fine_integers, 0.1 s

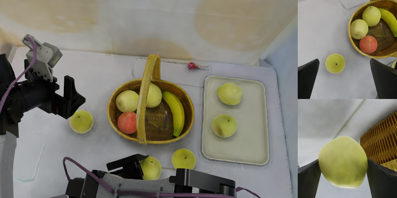R 125 -8 64, 40 -35 -85, 90 35 28, 71. L 293 196 243, 64 -51 -58, -50 -84 19, 87. Camera 3 4 864, 40 -2 -92, -1 -100 2
12530,-842,6420,15352,20742,-621,7086,29333,19631,24292,24228,-5430,11516,8667

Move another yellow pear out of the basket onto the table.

13460,-815,5781,14380,20519,-545,5470,29333,19632,24263,24224,-5440,11492,8684
